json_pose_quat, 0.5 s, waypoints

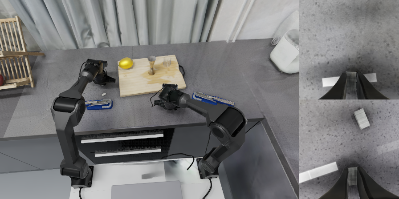R 281 -154 14, 27 -20 -94, -26 -96 13, 11. L 471 222 14, 31 7 -95, -15 -98 -12, 11. Camera -177 -13 781, 56 -3 -83, -7 -100 -1
{"right": {"position": [0.281, -0.154, 0.014], "rotation": [0.085, 0.977, -0.121, 0.151], "gripper": 0.011}, "left": {"position": [0.471, 0.222, 0.014], "rotation": [0.049, -0.983, 0.082, -0.155], "gripper": 0.011}}

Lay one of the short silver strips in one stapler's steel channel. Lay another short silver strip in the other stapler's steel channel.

{"right": {"position": [0.295, -0.189, 0.051], "rotation": [0.074, 0.990, 0.035, 0.119], "gripper": 0.000}, "left": {"position": [0.439, 0.219, 0.051], "rotation": [0.047, -0.961, 0.235, -0.137], "gripper": 0.000}}
